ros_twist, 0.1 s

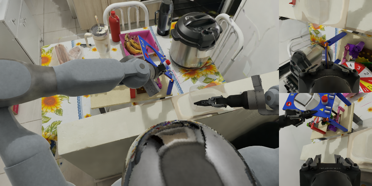R 314 -291 314, 40 76 -52, 16 -61 -77, 38. L 496 -195 341, 44 -58 -69, 2 77 -64, 8. Camera 4 48 1019, 51 -13 -85, -25 -97 0

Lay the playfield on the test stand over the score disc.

right_twist: {linear: {x: 0.000, y: 0.000, z: 0.000}, angular: {x: 0.00, y: 0.00, z: 0.00}}
right_gripper: {position: 0.038}
left_twist: {linear: {x: -0.003, y: 0.003, z: -0.009}, angular: {x: -0.03, y: 0.00, z: 0.00}}
left_gripper: {position: 0.000}
